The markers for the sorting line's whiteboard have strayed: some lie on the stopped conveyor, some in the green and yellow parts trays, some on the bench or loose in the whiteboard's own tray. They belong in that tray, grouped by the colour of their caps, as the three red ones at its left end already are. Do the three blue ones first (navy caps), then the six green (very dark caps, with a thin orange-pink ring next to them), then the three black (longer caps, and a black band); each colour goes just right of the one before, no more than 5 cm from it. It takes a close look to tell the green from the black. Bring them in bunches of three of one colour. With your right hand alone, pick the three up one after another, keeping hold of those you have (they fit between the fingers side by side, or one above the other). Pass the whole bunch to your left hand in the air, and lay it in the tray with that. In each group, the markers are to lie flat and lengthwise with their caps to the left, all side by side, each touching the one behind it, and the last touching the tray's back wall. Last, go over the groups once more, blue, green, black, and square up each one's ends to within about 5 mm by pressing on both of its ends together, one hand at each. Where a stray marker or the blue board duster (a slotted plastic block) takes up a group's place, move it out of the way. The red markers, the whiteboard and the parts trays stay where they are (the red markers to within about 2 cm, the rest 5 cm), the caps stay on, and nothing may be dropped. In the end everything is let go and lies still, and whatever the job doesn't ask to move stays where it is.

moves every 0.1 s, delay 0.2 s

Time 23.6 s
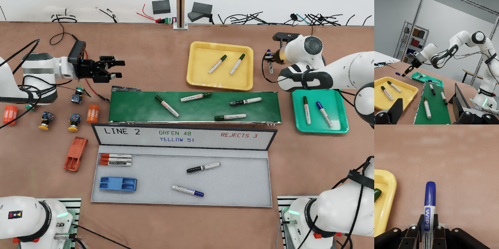C570 R617762433492589545600508503017e643637315 L448710383600500501501465406076e370624299

R568487417499490497490
R568488413499490497490
R568489411499490496490
R568491407498491496490
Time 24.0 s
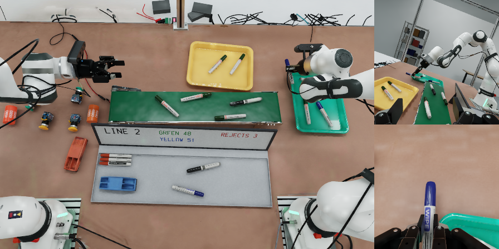C570 R640761417489589544599506512017e658631305 L447710383600500501501465406076e370624299

R566492405498491496490
R565494403498491496490
R564497401497490495490
R554501407496491496490
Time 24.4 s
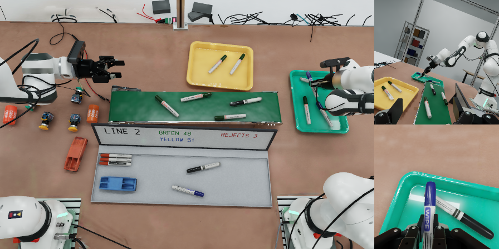C570 R664759398486588545598505521017e676627287 L447710383600500501501465406076e370624299

R543504416496491497490
R524507434496492499490
R510508448496493500490
R493509465496495502490
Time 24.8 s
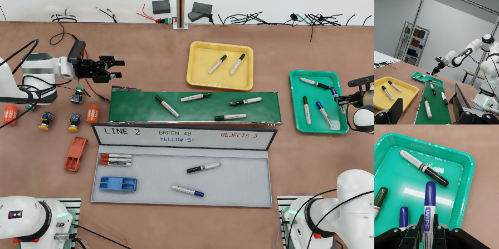C570 R688757376488589545596499528017e686625265 L447710383600500501501465406076e370624299

R483509476496496502490
R477510482496497502490
R476510484495497502490
R477510483495497501490
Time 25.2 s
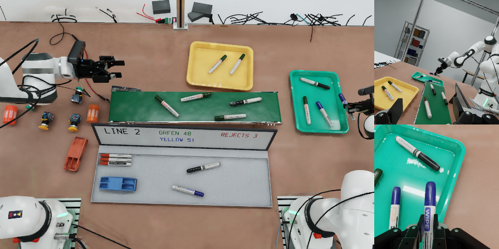C570 R695756370487588545595498530017e689626256 L447710383600500501501465406076e370624299

R478510483495497501490
R482509484496498501490
R490506487497499500490
R498502491
